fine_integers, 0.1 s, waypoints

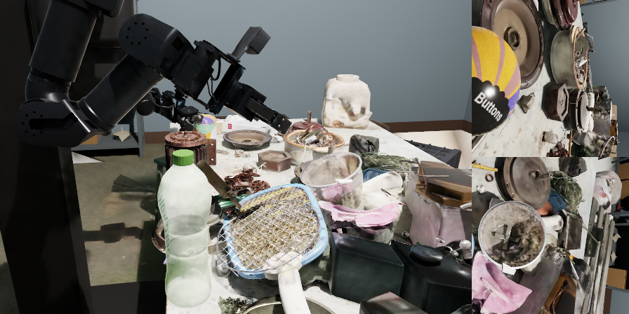R 355 -341 256, 79 18 -58, 24 -97 2, 107. L 275 349 60, 67 -67 -31, -71 -71 0, 107. Camera 133 -1102 476, 16 92 -34, 99 -17 1
35453,-34132,25566,-26936,-3349,-13828,10660,27465,34902,5979,20669,-8570,14971,10660

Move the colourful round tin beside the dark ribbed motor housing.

35453,-34132,25566,-26936,-3349,-13828,10660,27921,34360,5669,20703,-8510,14888,6668
